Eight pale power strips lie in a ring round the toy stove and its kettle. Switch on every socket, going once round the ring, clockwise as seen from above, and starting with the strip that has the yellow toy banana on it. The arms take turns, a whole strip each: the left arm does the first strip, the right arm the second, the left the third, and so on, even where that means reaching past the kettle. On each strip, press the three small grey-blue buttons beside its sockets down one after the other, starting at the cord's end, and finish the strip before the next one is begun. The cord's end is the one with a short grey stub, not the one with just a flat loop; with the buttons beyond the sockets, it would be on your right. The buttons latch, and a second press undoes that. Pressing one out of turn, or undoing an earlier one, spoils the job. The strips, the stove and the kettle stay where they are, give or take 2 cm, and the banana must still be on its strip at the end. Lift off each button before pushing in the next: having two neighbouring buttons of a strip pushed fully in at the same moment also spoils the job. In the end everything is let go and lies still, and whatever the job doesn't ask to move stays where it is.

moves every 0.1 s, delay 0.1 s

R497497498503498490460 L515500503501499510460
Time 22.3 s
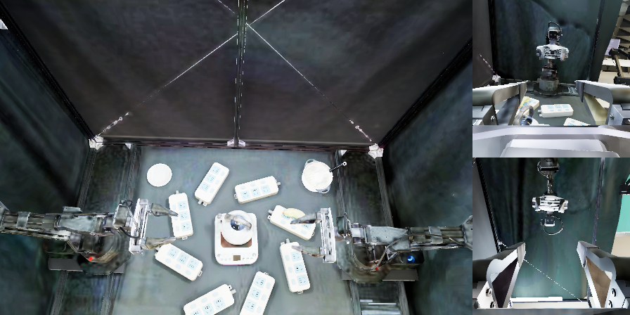C564 R545735307400501502498497400061 L464730311600493499502509600061

R494493496507497481460 L529501507502497519460
R496493493510495479460 L544501512504496525460
R498497491511494482472 L550504515504496527472
R501504490511492485484 L555508515504496526485
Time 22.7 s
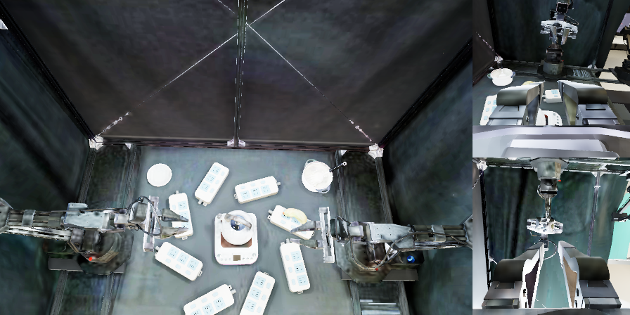C564 R545736305403524499503509400001 L477733314598521502497507600000

R502508490511492486500 L556511517504497525500
R503510490510492488500 L559515517504498520500
R503510490511492489500 L561518519504498516500
R503511490511491490500 L563520518503498512500
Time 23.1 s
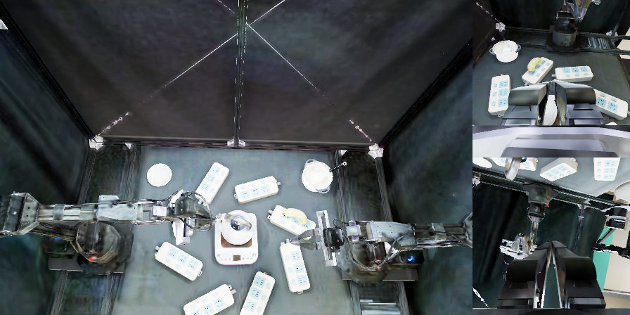C564 R547742302409541495516522404000 L497742320587548506492503600000

R503512490511491490500 L564520518504499510500
R503511490511491491500 L565521519504500509500
R503510490510491492500 L565521518504500508500
R503510491510490492500 L565520519504500506500
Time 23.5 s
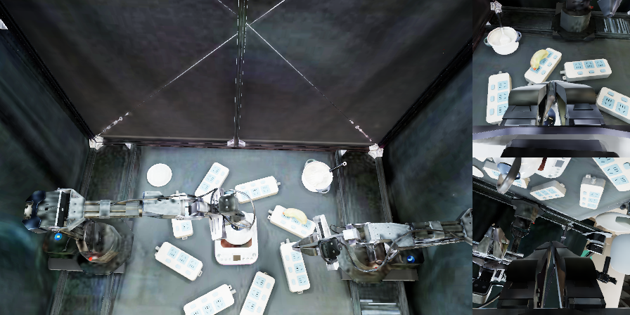C564 R549749299416553491530533410000 L519753326579561508491499600000

R503509492509491493500 L565520519504500505500
R502508492508492493500 L563519518504501504500
R502507491508491494500 L561519518503501504500
R501506492507492495500 L554518516503501502500
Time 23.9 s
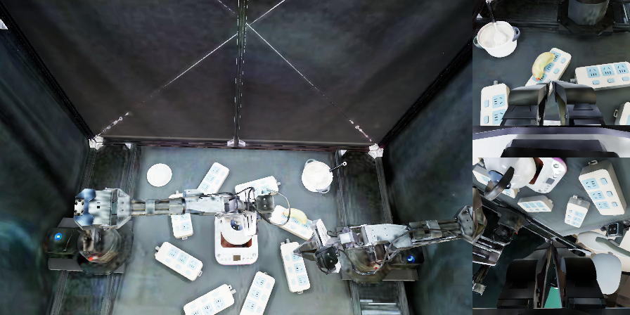C564 R551754297423563489543539419000 L540766332572569509492495600000

R501505493506493495500 L548515514503501500500
R500503494505494496500 L533514511503502497500
R500501495504495497500 L521512507503502495500
R498497497502497499500 L512498505502501494500
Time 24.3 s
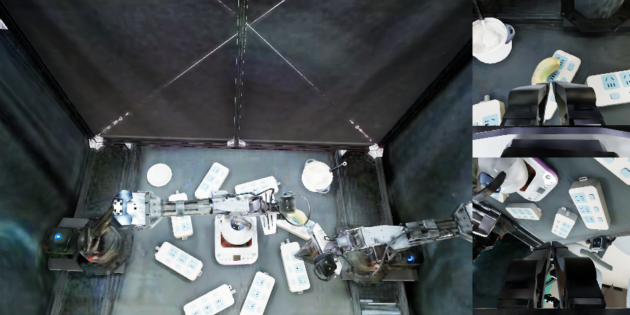C564 R552758295428568488552542426000 L552779335570571509494493600000

R497494497 L508487503502500494500
R497492499 L504482503502500496500
R497492499 L503481503501500496500
R497492498 L502483501500500496500
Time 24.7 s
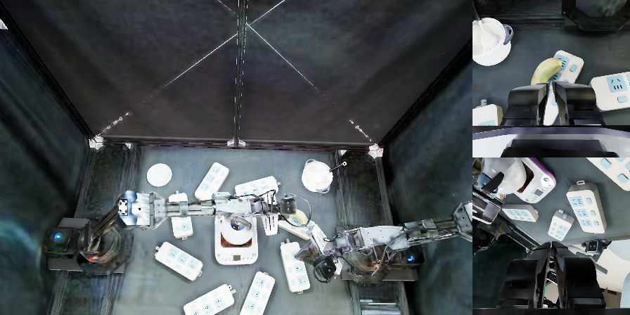C564 R552759295429569488554543427000 L553781335571570510495492600000

R497492499 L502482503501500496500
R498494499 L502481502501500497500
R498496499 L501484502
L501484501
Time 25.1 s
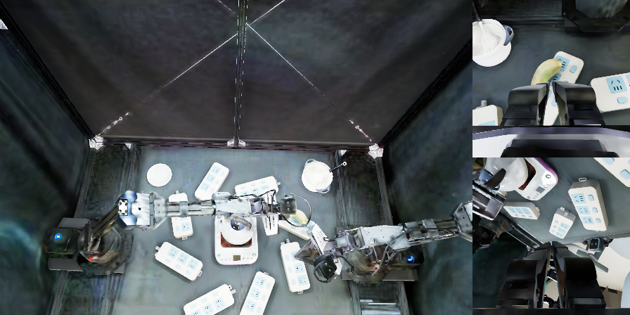C564 R551757295428568488553543427000 L553780335572569510494492600000

L502486502
L501493500
L501497500
hold
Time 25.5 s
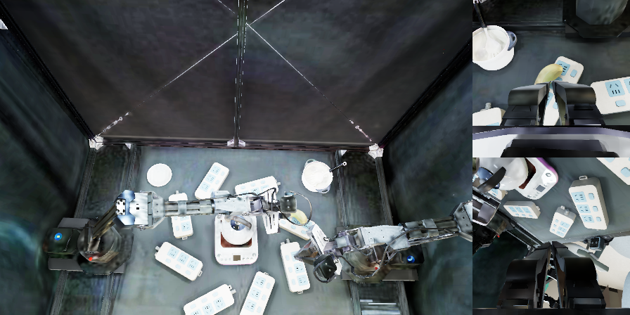C564 R551757295428568488553543427000 L554777335573568510494492599000

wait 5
L499516500500500502500
L499530500499501504500
L498547499499501507500
L497562500499500509500
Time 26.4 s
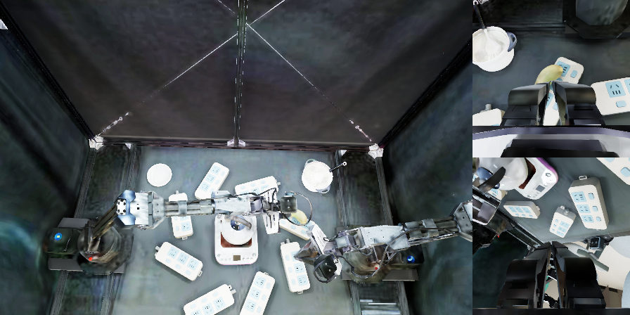C564 R551757295428568488553543427000 L554780335572569509495492600000

L497555501499500508500
L498545500499500507500
L497532500499500505500
L498521500499500503500
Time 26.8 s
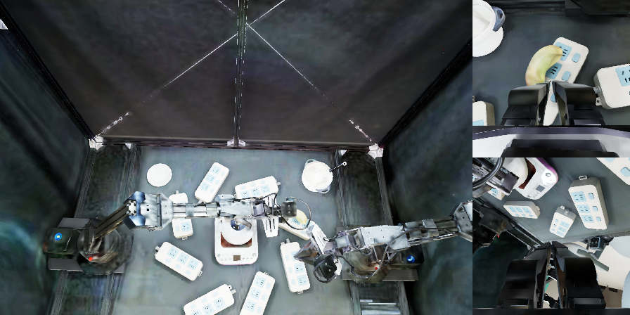C564 R551757295428568488553543427000 L554793335568573509496492600000

L498515500
L498515500
L498514502
L497515501
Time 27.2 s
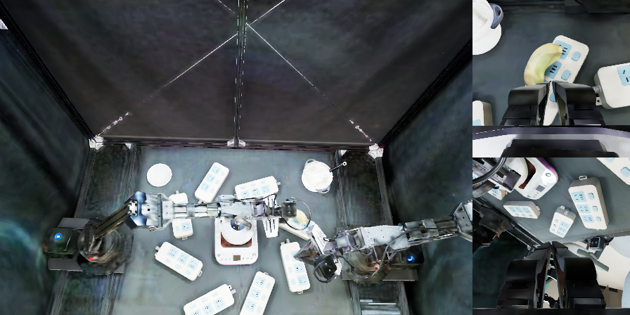C564 R551757295428568488553543427000 L554793335568573509495493600000

L498512501
L498507500
L498505500
L499503499
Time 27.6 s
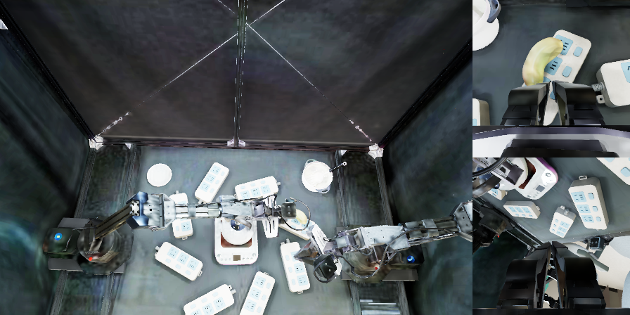C564 R551757295428568488553543427000 L554795336567574509495493600000

L498503500
L499502500
L499502499
hold
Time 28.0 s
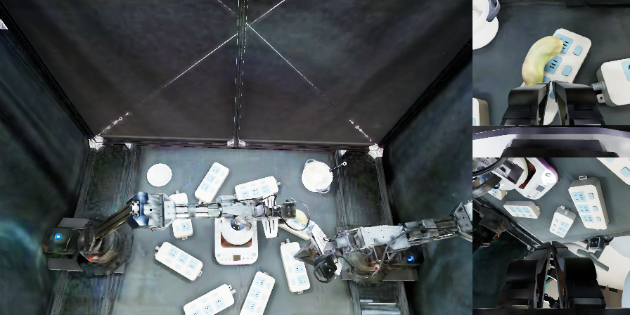C564 R551757295428568488553543427000 L553796336567574508496493600000

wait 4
L500510501500499504500
L500519501500499508500
L495529500499499510500
L490532498499500510500
L490527498499500507500
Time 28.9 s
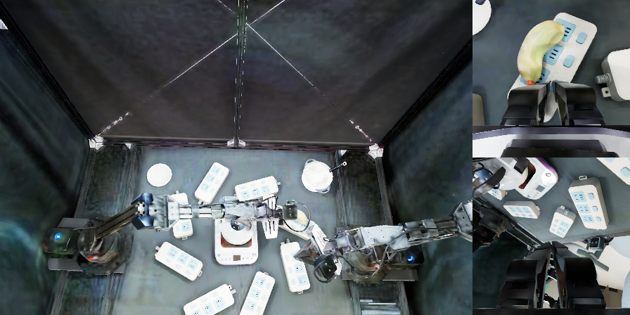C564 R551757295428568488553543427000 L553802336561579508496493600000

L490525498499499507500
L497497499500499501500
L504468499500500494500
L523471489501502492500
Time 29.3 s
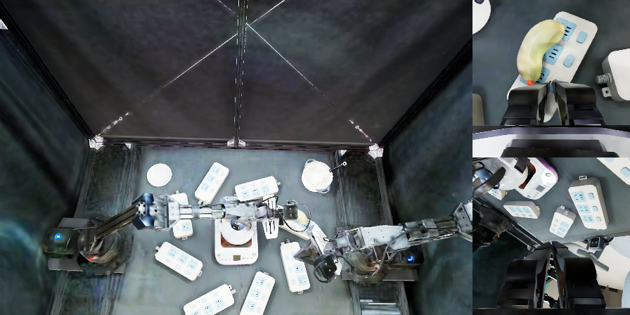C564 R551757295428568488553543427000 L552802336560579509496493600000

L544473478501504489500
L537495480501503493500
L519519484500502499500
L502529490499501504500
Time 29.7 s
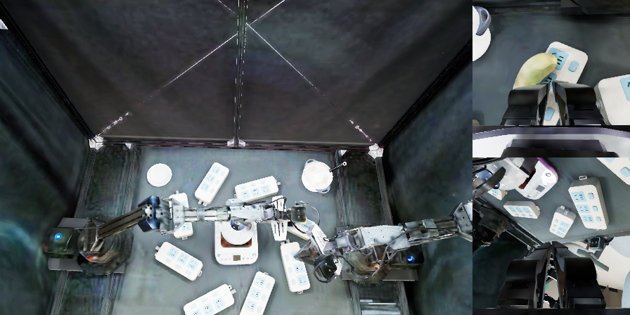C564 R551757295428568488553543427000 L562800332566575508498492600000

L494532497499500507500
L493526497499500506500
L492525498499500506500
L498496498500500500500
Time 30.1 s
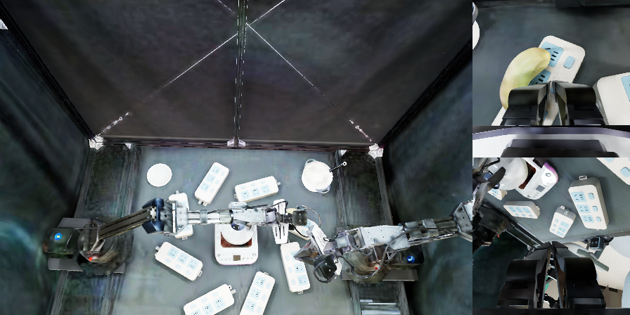C564 R551757295428568488553543427000 L563802332565575507498492600000

L505467498500500494500
L523468489500502490500
L541471477500504487500
R501504499502498498500 L536491480501504491500
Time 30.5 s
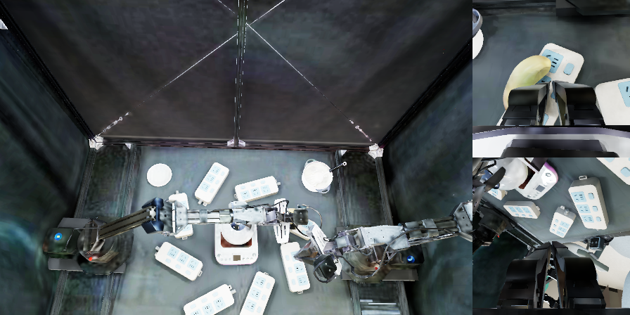C564 R551757295428568488553543427000 L568796331571570507498492600000

R503508497504496496500 L518517484500503498500
R504512494506493494500 L501529490500501504500
R504513492507490493500 L494532496500500507500
R505517491508488491500 L493526496500500506500
